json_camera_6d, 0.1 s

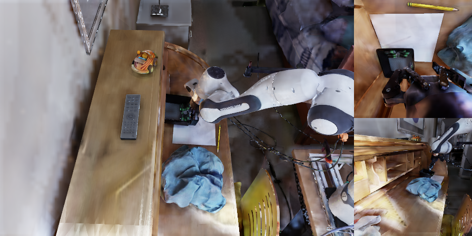R 62 -2 1378, -25 50 83, -5 85 -53, 66. Camera 1209, 1 -62 -79
{"arm": {"position": [0.062, -0.002, 1.378], "rotation": [0.967, 0.171, 0.189, -0.048, 0.849, -0.526], "gripper": 0.066}}

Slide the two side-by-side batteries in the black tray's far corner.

{"arm": {"position": [0.028, 0.001, 1.409], "rotation": [0.962, 0.178, 0.207, -0.039, 0.840, -0.542], "gripper": 0.067}}
